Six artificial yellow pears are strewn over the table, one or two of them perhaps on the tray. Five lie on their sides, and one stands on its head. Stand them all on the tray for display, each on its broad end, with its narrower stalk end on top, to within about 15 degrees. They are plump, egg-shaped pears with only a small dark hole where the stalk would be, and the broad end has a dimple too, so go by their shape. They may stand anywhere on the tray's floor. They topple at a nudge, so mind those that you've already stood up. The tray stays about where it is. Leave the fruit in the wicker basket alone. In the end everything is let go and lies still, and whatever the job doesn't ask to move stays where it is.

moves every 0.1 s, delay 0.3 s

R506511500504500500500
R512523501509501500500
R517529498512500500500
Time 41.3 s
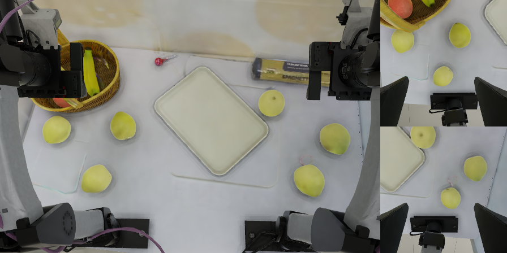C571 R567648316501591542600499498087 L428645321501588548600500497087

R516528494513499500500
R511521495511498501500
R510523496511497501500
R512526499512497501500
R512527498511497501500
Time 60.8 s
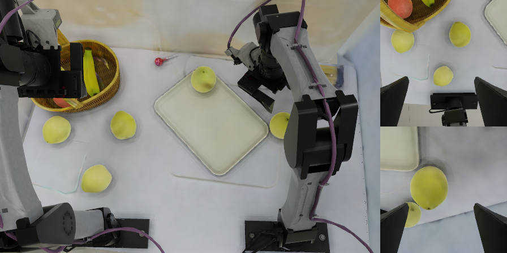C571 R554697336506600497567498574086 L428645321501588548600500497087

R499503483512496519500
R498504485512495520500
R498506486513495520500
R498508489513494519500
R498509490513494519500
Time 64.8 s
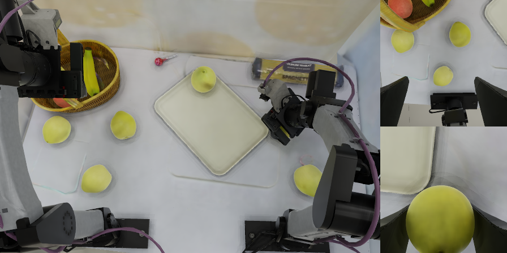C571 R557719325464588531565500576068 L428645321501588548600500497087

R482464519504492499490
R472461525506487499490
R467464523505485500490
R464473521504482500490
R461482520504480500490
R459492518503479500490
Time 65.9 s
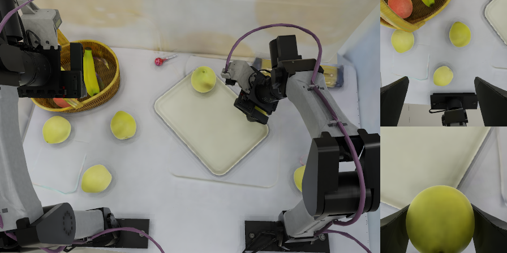C571 R534705335455588515535502594068 L428645321501588548600500497087

R476507510502485501490
R480505510503488501490
R482504510503490501490
R482505509503491501490
R484505507502493501490
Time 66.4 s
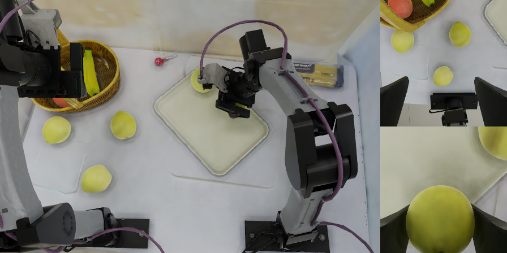C571 R521711340453588504512502599068 L428645321501588548600500497087

R489505506502495501490
R492504507502497501490
R494504507503498501490
R494504507503498501490
R494504506502498501490
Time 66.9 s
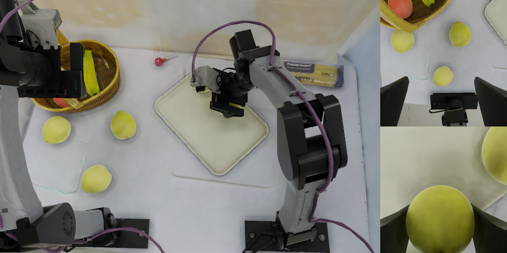C571 R516715341453588499504503600068 L428645321501588548600500497087

R494507505
R494505505
R494501505502498501490
R494498505503498501490
R494497505503498501490
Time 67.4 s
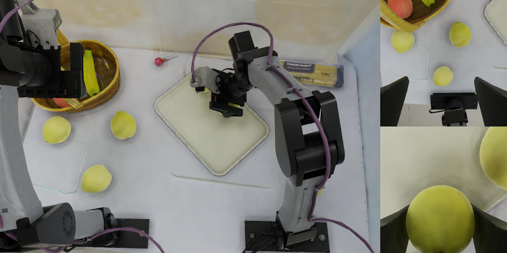C571 R516718343453588499504503600068 L428645321501588548600500497087

R494497505503498501490
R495497504502498501490
R496498504
R497498504
R498500502
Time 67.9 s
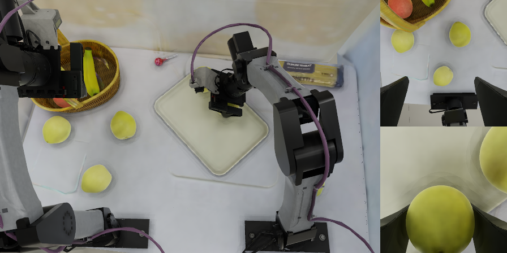C571 R515718343453588500503502600068 L428645321501588548600500497087

R499500500
hold
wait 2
R500500500500500500519
R500500500500500500519
R500500500500500500516
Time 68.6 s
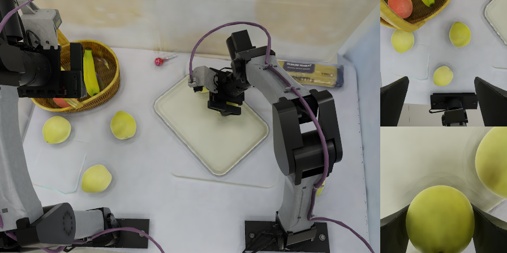C571 R515717344452588500502501600068 L428645321501588548600500497087

hold
hold
hold
hold
R500495503
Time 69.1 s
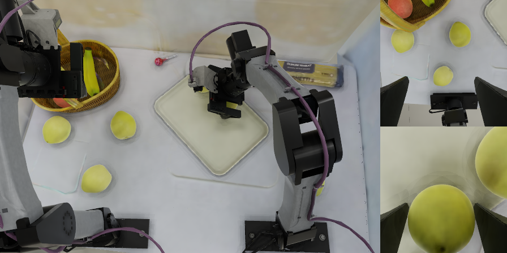C571 R514717344452588500502501600086 L428645321501588548600500497087

R499490505
R499483504 L494511501506501500500
R499481502 L489522501512501500500
R500477500 L485531496516502500500
R500472500 L486531493518504499500
R500475499 L491524494514505499500
R507474497502504500500 L493526496513507498500
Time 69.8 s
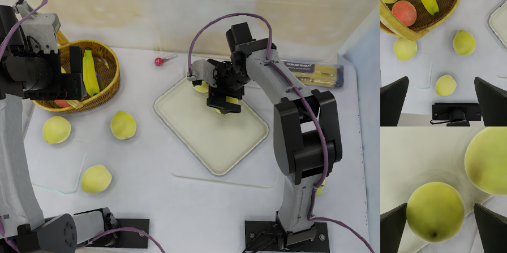C571 R514712346452588500502500600086 L425651324500584555600501499087

R514472492502507500500 L491530500516508498500
R518469490502508500500 L491530497515507498500
R522468487501511500500 L492530497516508498500
R527473485499515499500 L491529500518509498500
R528478483498515498500 L492529499516509497500
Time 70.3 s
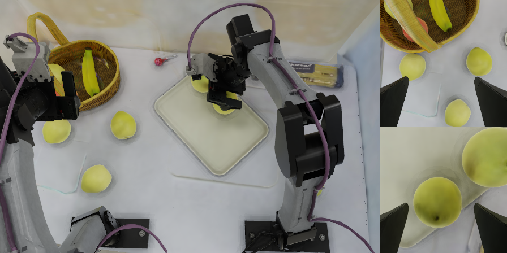C571 R514702346451587502503499600086 L416666323499567574600502499087

R529478482497518498500 L493529499517510496500
R532476481497520497500 L491528501519511496500
R530480482497519497500 L495524499516511496500
R532477482498522497500 L495525501516512495500
R535476480497525497500 L491526505518513495500
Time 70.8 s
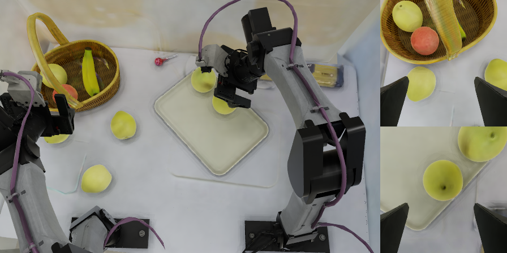C571 R521693343451587509516499599086 L407678324501549587600502497087

R530483482496521497500 L498521502513511494500
R531481482497523496500 L501521500511512491500
R533480480496525496500 L496515503515513493500
R529484482497521497500 L499514501510510492500
R531480483498523497500 L506517499508512488500
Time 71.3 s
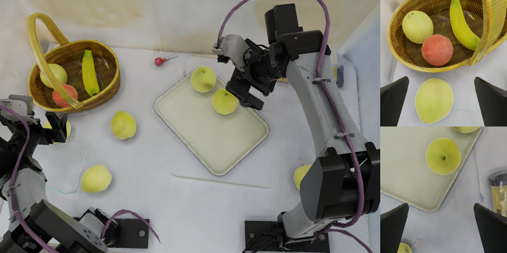C571 R530682338455587520538499592086 L399688325508528596600503491087

R533478481497526497500 L502509502512512490500
R529482485497522497500 L503510499508510490500
R530476487500524497500 L512512495500508487500
R532471487500526497500 L513504495499506491500
R537465484500530497500 L508500497500504496500
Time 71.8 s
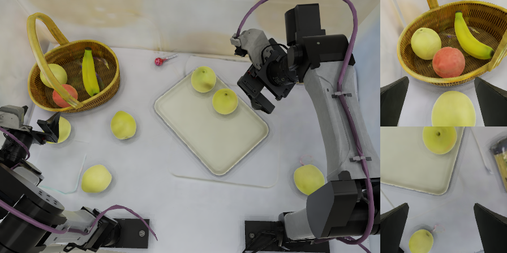C571 R540675331463589527562502578086 L392693329518508598598504481087

R537462485502532496500 L506501497500503497500
R537464484501532496500 L505501497500502498500
R536467483500533497500 L503501497
R536470484500533497500 L502501498
R532473485501531497500
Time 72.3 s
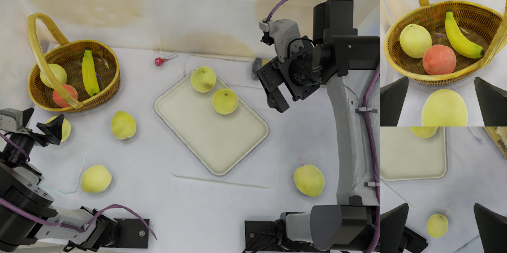C571 R550664326473590535583503556086 L394694328523507597597498477087

R525479487501524497500
R523482488501522497500
R522484488500521497500
R521484488500520497500
R518487490500517497500
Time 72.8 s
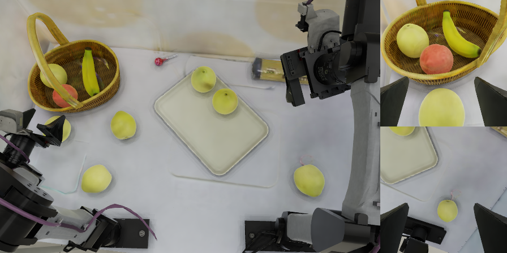C571 R558656322485590540595502531086 L395694327524507597597497476087

R517490491500515497500
R517491491500515497500
R517492491500515497500
R517492491500515497500
R516492491499515497500
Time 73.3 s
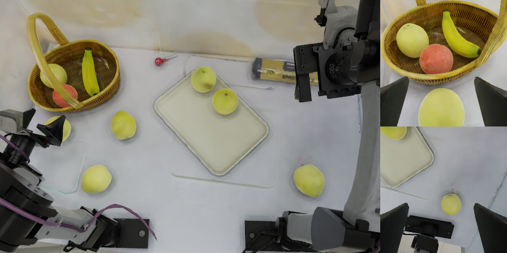C571 R562651319491590542599502515086 L395694327524507597597497476087

R514493492499512497500
R513496494499510497500
R512499495499508497500
R511501495499507497500
R511501495499506497500
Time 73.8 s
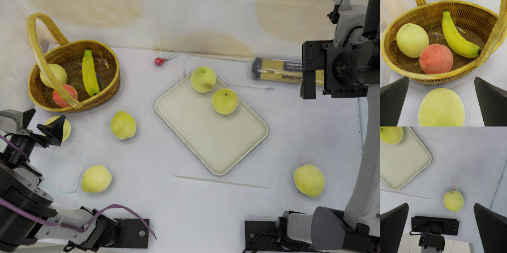C571 R564648318496590543600503504086 L395694327524507597597497476087

R511501495499506497500
R508500495499504497500
R505500496499503498500
R502500496
R501500497
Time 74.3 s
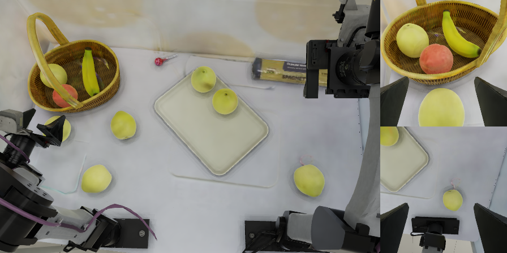C571 R566648317499590543600501500086 L395694327524507597597497476087

R500500498
R499500498
R499500498
R499500498
hold
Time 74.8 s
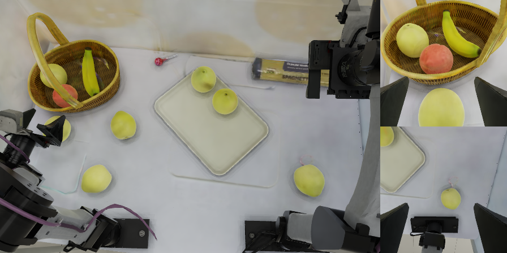C571 R567648317501591542600499498086 L395694327524507597597497476087

hold
R499502500
hold
hold
hold
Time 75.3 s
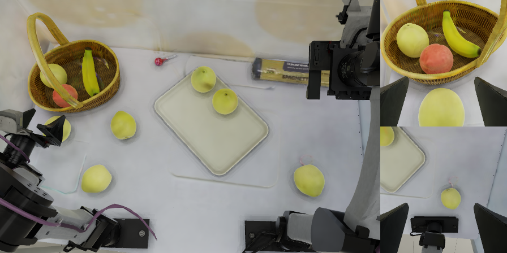C571 R567648316501591542600499498086 L395694327524507597597497477087

hold
L501509493
L502517486
L503527487
L506531492
L507524496500504499500
L506520498500504499500
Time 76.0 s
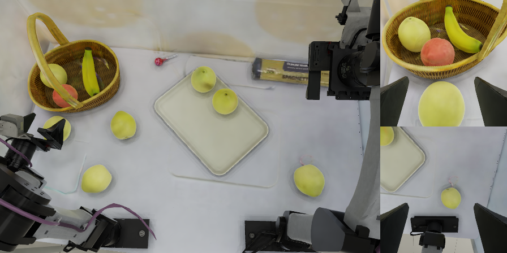C571 R567648316501591542600499498086 L394698324520507598598497480087

L504516500502503501500
L504516500501503501500
L505515500500503498500
L503511502500503499500
L502510503500503499500
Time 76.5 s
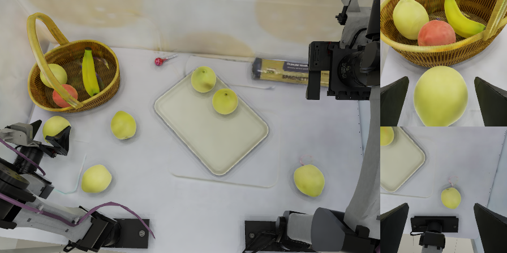C571 R567648316501591542600499498086 L395707323521507597598497479087

L502506503501503500500
L499504505502503501500
L499504507501503501500
L498505509501503500500
L498502508501503501500
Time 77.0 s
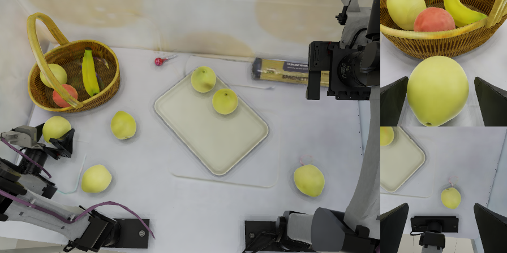C571 R567648316501591542600499498086 L395711323521507597598495479087

L499502506
L500500505
L501500505
L501500505
L501500505
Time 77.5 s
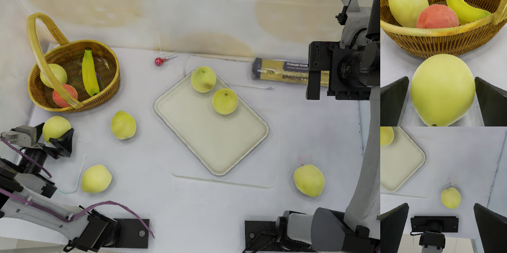C571 R567648316501591542600499498086 L394712324521507597598496479087

L501500504
L502500502
L502500501
L502500500
hold
hold
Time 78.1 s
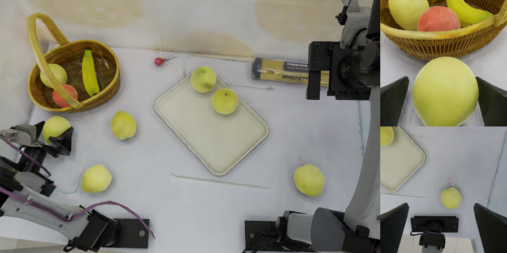C571 R567648316501591542600499498086 L393712325522507597597496478087

hold
L500500500500500500460
L500500500500500500460
L499500500500499500460
L499500500500499500460
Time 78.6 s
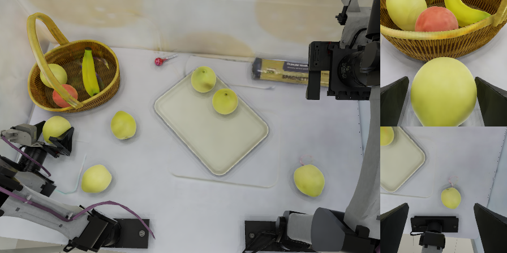C571 R567648316501591542600499498086 L394712325523507597597496477079

L499500500500499500460
hold
L499493501
L498486503
L503478493497497501490
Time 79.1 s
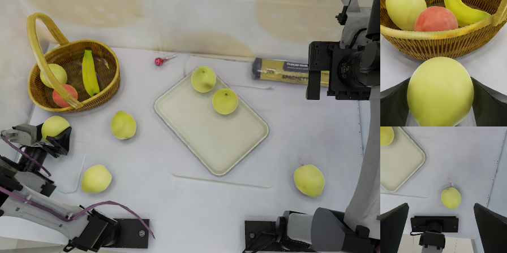C571 R567648316501591542600499498086 L394712325524507597597496477070

L506471484495495503490
L509466481493491508490
L510468482492489512490
L512472485489485512490
L514476488486483511490
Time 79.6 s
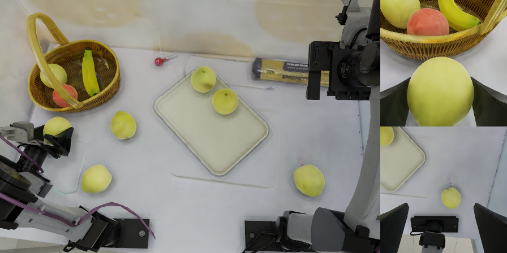C571 R567648316501591542600499498086 L399706321523514596597485479070

L519480492484480509490
L519484493483477507490
L519488494482474504490
L516489495482471501490
L511482500484468502490
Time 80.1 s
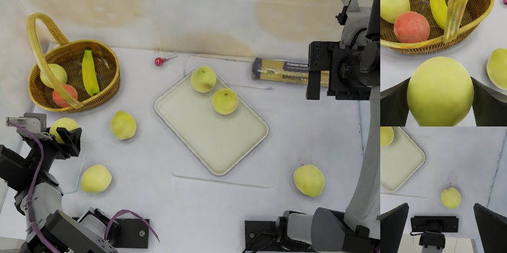C571 R567648316501591542600499498086 L410695317510532594599491493070

L509477504487465502490
L509478507488463502490
L510479509489462501490
L498483507495468502490
L501482511498468501490
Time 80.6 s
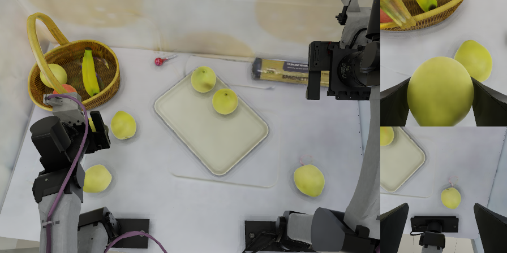C571 R567648316501591542600499498086 L431692317492562578599493515070

L510482512496469500490
L509484513498475500490
L510485517500474499490
L514487517497473497490
L523492523495472495490
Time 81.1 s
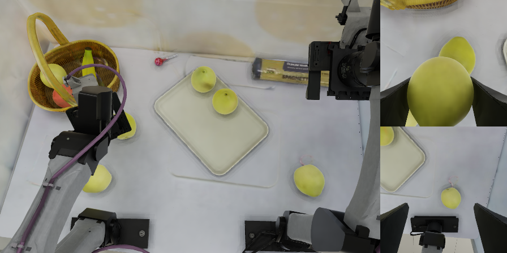C571 R567648316501591542600499498086 L439690319473574561592500540070

L525495526496471494490
L525500526497471492490
L526505526497471492490
L527510524497472490490
L530514522496473489490
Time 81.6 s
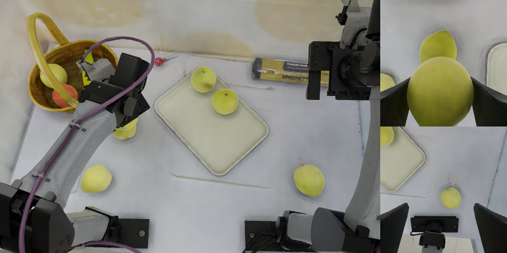C571 R567648316501591542600499498086 L449690325461584538577507563070

L530516519495474487490
L532517518495474487490
L532519516495474486490
L532520515495475486490
L531520513496477487490
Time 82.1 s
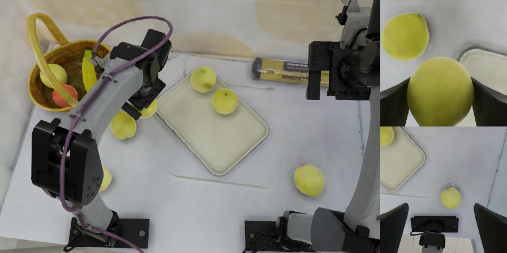C571 R567648316501591542600499498086 L460696334462591515554508584070

L528518511496479488490
L520512506497484492490
L517510505498488494490
L515508505499490495490
L514509506499492496490
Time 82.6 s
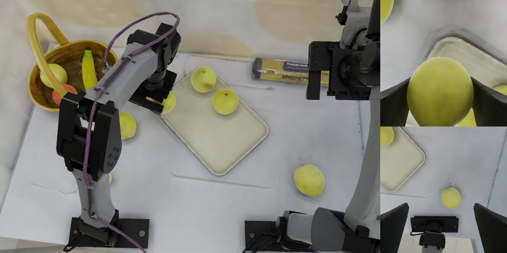C571 R567648316501591542600499498086 L471706340475597499530509595070

L511508505499493497490
L507508505500495498490
L504507504500497499490
L502507504
L500508503
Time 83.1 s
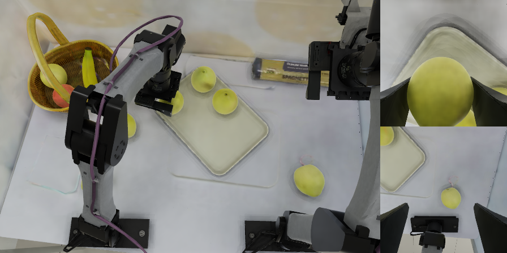C571 R567648316501591542600499498086 L476710341481598493520511597070

L500508504
L500507504
L500506503
L499503503
L499501503
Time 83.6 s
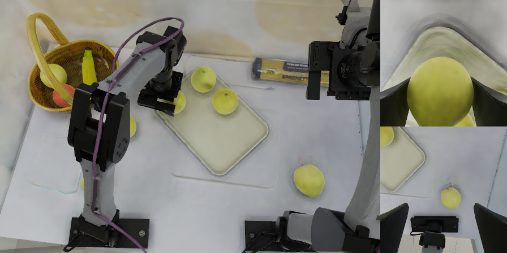C571 R567648316501591542600499498086 L477713342483598493519510598070

L499500503
L500500503
L500500503
L499500503
hold
hold
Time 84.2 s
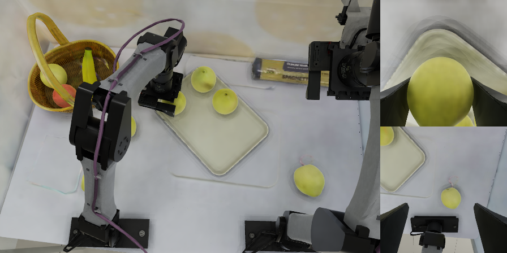C571 R567648316501591542600499498086 L477714342483598492519511598070

hold
L499500500501500501518
L499500500501500501518
L498500499500500501515
L498500499
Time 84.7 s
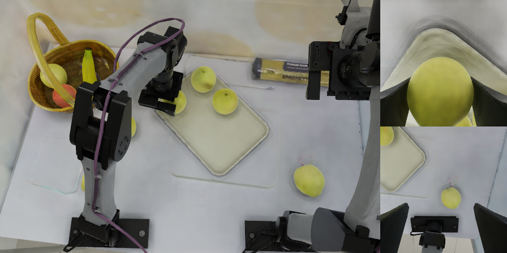C571 R567648316501591542600499498086 L478714343483598493518511598071

hold
hold
L500495502
L502490504
L503483506
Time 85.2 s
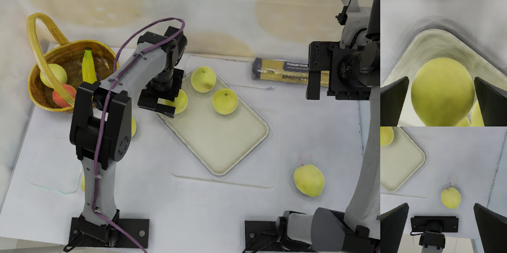C571 R567648316501591542600499498086 L477714343482598493518510598087

L502480505
L501475504
L501470503
L495465490502497500500
L489461476504493500500
